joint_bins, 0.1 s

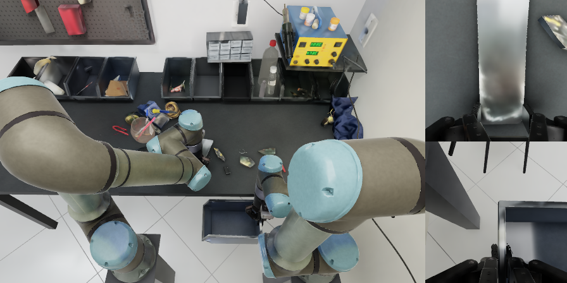R joints 94 -86 158 -143 -89 6, 150 -153 -61, -32 1 -95, 1 100 0, 10. L joints 42 -84 136 -141 -90 150, 353 117 14, -1 2 -100, -29 -96 -1, 55. Camera -149 26 928, 57 1 -82, 1 -100 -1

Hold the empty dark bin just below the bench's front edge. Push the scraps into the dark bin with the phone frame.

126 129 125 129 127 126 0 126 128 128 128 128 133 44
